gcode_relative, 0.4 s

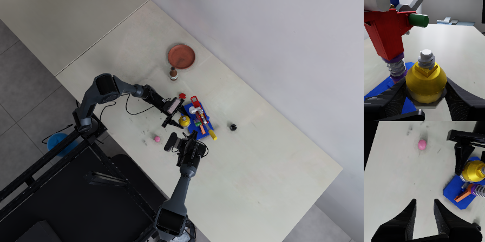R 248 -111 167, -1 26 -97, 94 34 9, 29. L 348 -10 87, 20 -92 -34, -98 -22 0, 56. Camera 105 -255 1337, 18 20 -96, 73 -68 0

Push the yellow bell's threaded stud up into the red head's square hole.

T1 G91 G1 X0.0 Y0.0 Z0.0 A0.0 B0.0 C0.0 S27.9
T2 G91 G1 X39.1 Y33.6 Z7.3 A0.6 B-0.2 C5.5 S14.7
